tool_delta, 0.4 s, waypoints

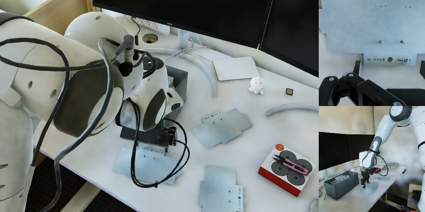R -22 902 642, 0 100 -1, -97 1 25, 88. Camera 915, 0 74 67, 100 0 0

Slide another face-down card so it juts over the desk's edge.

R503500511500500500500
